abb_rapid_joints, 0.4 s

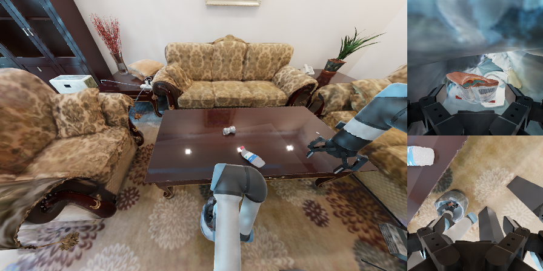R joints -185 -95 93 -80 -82 44, 434 -85 865, -13 14 -98, -76 -65 0, 85. L joints -189 -13 125 -202 -90 6, 380 290 168, -1 0 -100, -26 -97 0, 85. Camera 208 405 1285, 69 -4 -72, -5 -100 1
T_ROB_R: MoveAbsJ [-185.4,-94.9,92.9,-80.0,-82.3,44.0], vmax, fine, tool0;
T_ROB_R: g_MoveTo 84.7;
T_ROB_L: MoveAbsJ [-188.9,-12.9,125.0,-201.8,-89.9,5.9], vmax, fine, tool0;
T_ROB_L: g_MoveTo 84.8;

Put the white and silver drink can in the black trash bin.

T_ROB_R: g_MoveTo 84.5;
T_ROB_L: MoveAbsJ [-188.8,-23.6,131.9,-198.3,-90.2,6.0], vmax, fine, tool0;
T_ROB_L: g_MoveTo 84.9;
